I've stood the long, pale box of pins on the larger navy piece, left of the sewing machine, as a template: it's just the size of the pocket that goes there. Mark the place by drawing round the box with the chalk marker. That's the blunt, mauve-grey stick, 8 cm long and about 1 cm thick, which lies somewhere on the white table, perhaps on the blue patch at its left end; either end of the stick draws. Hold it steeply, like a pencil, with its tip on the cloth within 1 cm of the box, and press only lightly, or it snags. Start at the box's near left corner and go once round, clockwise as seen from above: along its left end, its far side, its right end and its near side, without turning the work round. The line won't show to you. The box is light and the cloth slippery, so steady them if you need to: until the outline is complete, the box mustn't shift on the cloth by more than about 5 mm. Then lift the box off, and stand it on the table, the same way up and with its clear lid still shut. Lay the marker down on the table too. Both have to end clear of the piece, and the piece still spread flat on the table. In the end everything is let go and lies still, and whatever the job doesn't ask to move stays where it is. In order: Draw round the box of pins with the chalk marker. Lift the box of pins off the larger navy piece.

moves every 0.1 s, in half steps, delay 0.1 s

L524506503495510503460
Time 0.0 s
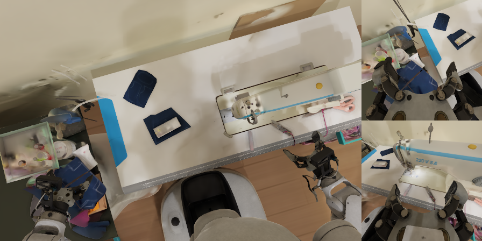C586 R602733248451530582586501551121e621691122 L406728221509560580599501489121e453712117

L548512504491522505460
L593522508483542507460e448456467
L621532509475556509460e421438468
L641538508471564514460
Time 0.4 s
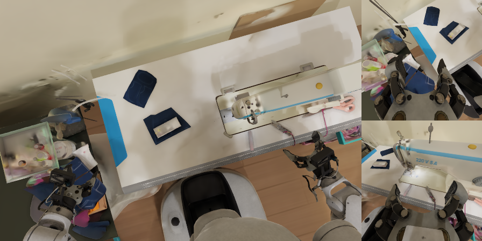C586 R602733248451530582586501551121e621691122 L422732223525568569593503464066e445706116

L640538506472564515470
L640534510477564517486e408442541
L638532511479564520500e406438565
L636536508482564526500
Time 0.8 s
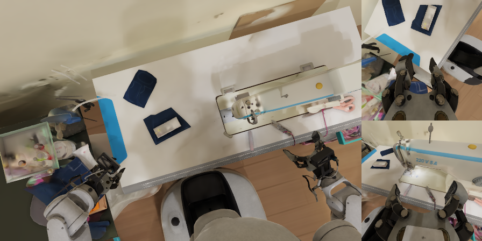C586 R602733248451530582586501551121e621691122 L446738225539581544572503431037e431698120

L635532511488564527500
L637528514492566527500e478510628
L639526518495566528500e499520640
L637528517498566530500
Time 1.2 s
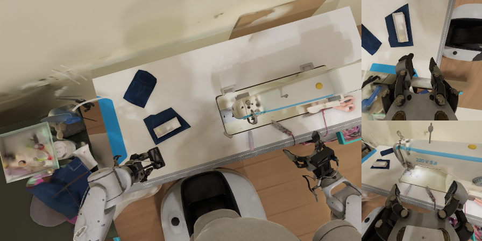C586 R602733248451530582586501551121e621691122 L473746226536591518534505406036e424696142

L640528519502566529500
L640526519505566527500
L634528516508566527500
L631530515513566527500
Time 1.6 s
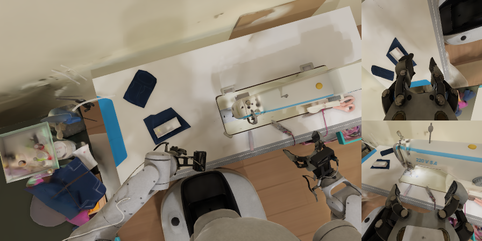C586 R602733248451530582586501551121e621691122 L504753230521598505482509402036e435699173

L632532517515566528500e591474637
L634532516519566526500e609480616
L632530517521566525500
L635532513522566520500
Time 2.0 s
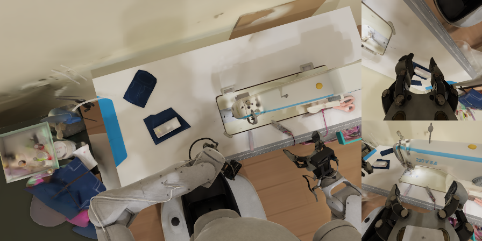C586 R602733248451530582586501551121e621691122 L531759232507599511439513422036e454693197

L630530518527566517500e624410599
L624530519531566515500
L623530522532564512500
L609528516525556509500e621452521
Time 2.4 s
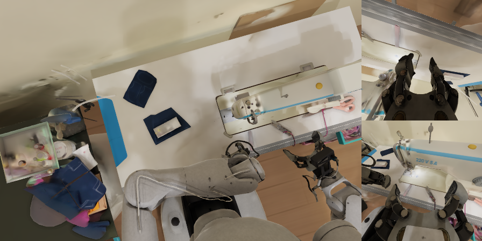C586 R602733248451530582586501551121e621691122 L556765235507596525412518456036e475683211

L593524516523548508500e605454509
L559516516517532507500
L537510509512520505500
L515504508505508502500
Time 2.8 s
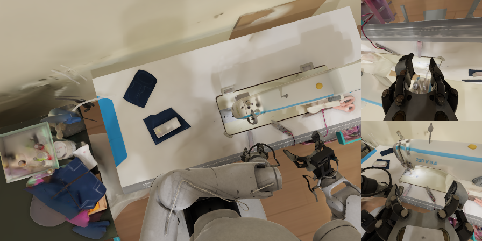C586 R602733248451530582586501551121e621691122 L573769237512593535402518487036e494676213

L505500502e513484502
Le506486503
L497498504
hold
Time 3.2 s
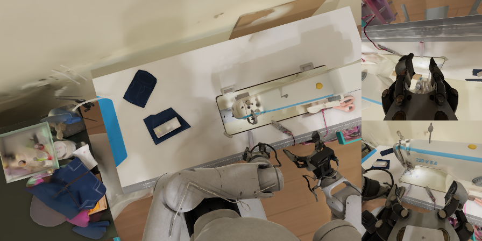C586 R602733248451530582586501551121e621691122 L574769237512593536402518488036e496674213

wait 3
L502512504
L506524506
L507542510498502501500
L509554513498504501500
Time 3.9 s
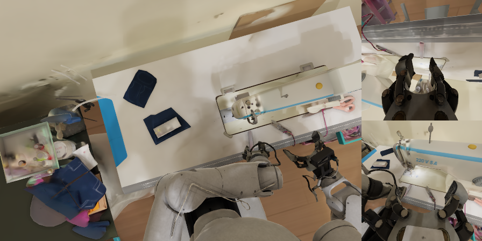C586 R602733248451530582586501551121e621691122 L575773239513592536402518489036e497677212

L505552513498502501494
L504544507497498499494
L505528504497498499492
L504518500497498499495
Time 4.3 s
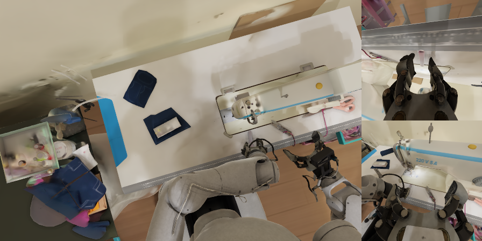C586 R602733248451530582586501551121e621691122 L575782242513592536402517490030e499684208

L504508498499498498470
L501504497500500500472
L501502497498500501484
L501502497498500501489
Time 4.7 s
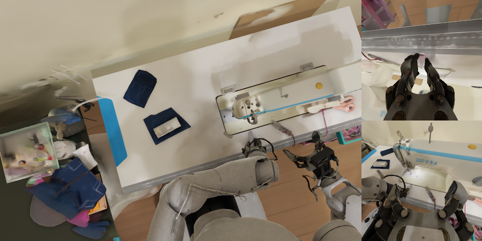C586 R602733248451530582586501551121e621691122 L576782242513592536402517490012e499686207

L501502497500500500489
L501502497500500500489
hold
hold
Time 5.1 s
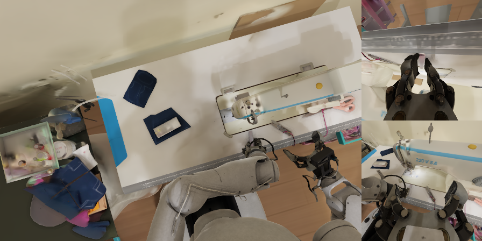C586 R602733248451530582586501551121e621691122 L576783242513592536402517490012e499686207

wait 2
R500500500500500500460 L499482498
R500500500500500500460 L499462498
R500500500500500500460 L472440504489478497490
R500500500500500500460 L442432506477458495490
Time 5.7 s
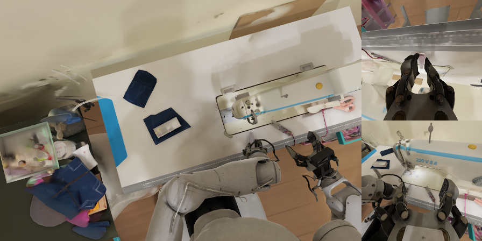C586 R602733248451530582586501551085e621691122 L575778240512594533402517486012e496685208

R500500500500500500460e514492501 L416446516471442493490
R500500500500500500460e514490501 L404466516466434491490
R476506493495496498460 L405478509463430486490e405490509
R456510490492492498465 L413478507464430481490e403484505
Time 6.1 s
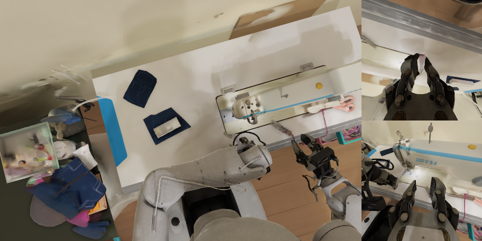C586 R601734248450531581585502552021e623690122 L556770240508599510423513438012e478680212

R416520484485484497480 L405474510469430476490
R388528479479478495500 L396476513474430473490
R370528482478472494500 L392478511477430467490
R369528489478470494500 L395482504482430462490
